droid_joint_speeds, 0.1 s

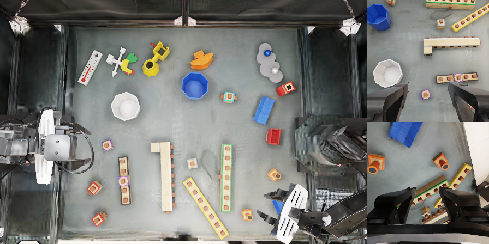R joints 49 -17 46 -20 46 -87, -179 -234 114, -4 35 -94, -83 51 22, 41. L joints -5 -47 40 3 64 -8, -9 239 259, -1 -55 -84, -100 -1 2, 55. Camera -8 10 864, 10 -1 -100, 1 -100 1

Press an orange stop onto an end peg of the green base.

[0.11, 0.27, -0.04, -0.09, -0.18, -0.76, 0.34, 0.11, 0.03, -0.01, -0.14, -0.02, 0.16, 0.09]
